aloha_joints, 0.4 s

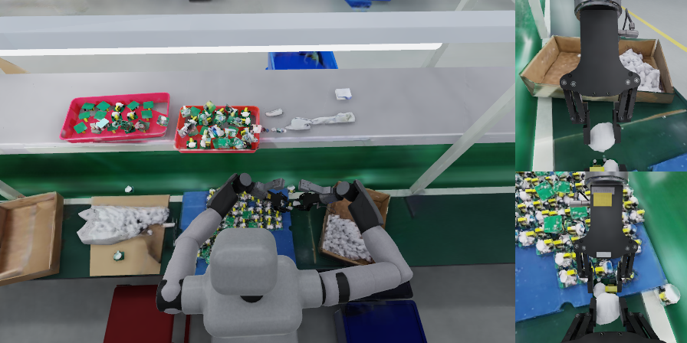R joints 22 64 -28 -96 23 21 67, 411 -218 133, 16 65 -74, 97 -24 0, 26. L joints -45 4 53 -58 -6 12 -68, 418 -177 92, -19 -80 -56, -97 23 0, 36. Camera -124 -2 1318, 51 -3 -86, -4 -100 1
[-0.793, 0.062, 0.921, -1.007, -0.101, 0.206, -1.179, 0.52, 0.385, 1.113, -0.488, -1.668, 0.401, 0.371, 1.167, 0.37]

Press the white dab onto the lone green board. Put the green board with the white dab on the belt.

[-0.793, 0.062, 0.921, -1.007, -0.101, 0.206, -1.178, 0.00, 0.415, 1.050, -0.568, -1.659, 0.376, 0.379, 1.107, 0.00]
